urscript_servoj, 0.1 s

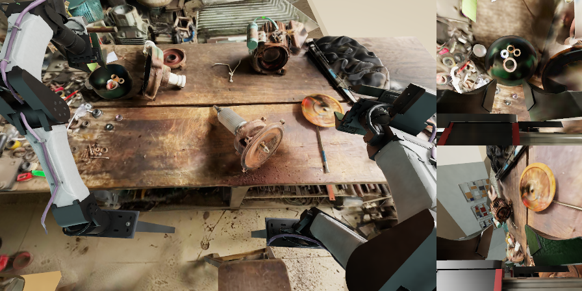R joints -29 69 41 -2 -13 83, 357 -426 184, 85 -22 -48, -47 12 -88, 76. L joints 13 140 145 -65 0 0, 537 436 136, 49 12 -87, 23 -97 0, 61. Camera -18 -68 613, 44 4 -89, 5 -100 -2
servoj([-0.5089, 1.1972, 0.7235, -0.0428, -0.2196, 1.4518]) # right
rq_move(31) # right
servoj([0.2316, 2.4423, 2.5262, -1.1324, 0.0017, -0.0050]) # left
rq_move(75) # left

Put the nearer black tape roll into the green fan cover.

halt
